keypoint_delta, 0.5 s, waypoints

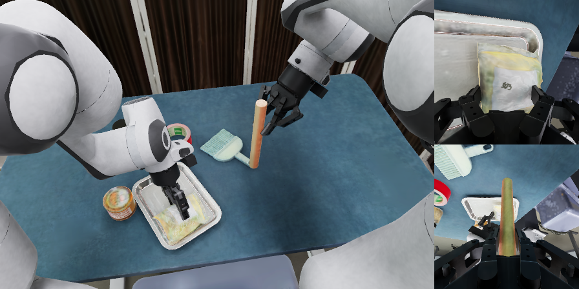R 101 536 514, -56 74 -38, 57 1 -82, 24. L -126 747 396, 22 90 -37, 52 -43 -74, 72. Camera 790, -2 76 65, 100 3 0

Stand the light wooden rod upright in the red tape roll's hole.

R499501500515500480488500520 L501512507507497503515498495
